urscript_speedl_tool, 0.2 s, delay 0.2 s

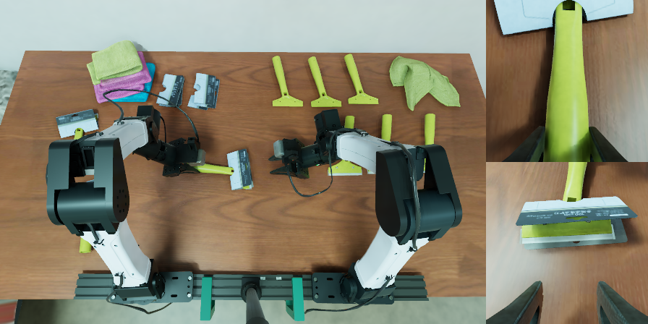R 98 745 257, -82 57 -5, -5 2 100, 37. L -128 767 261, 64 77 -6, -7 -2 -100, 27. Camera 794, 1 94 34, 100 -1 0

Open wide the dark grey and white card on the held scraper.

speedl(in_tool([0.004, -0.001, 0.000, 0.00, 0.02, -0.02]), a=5) # right
rq_move(156) # right
speedl(in_tool([0.002, 0.001, 0.002, 0.00, 0.00, 0.00]), a=5) # left
rq_move(255) # left
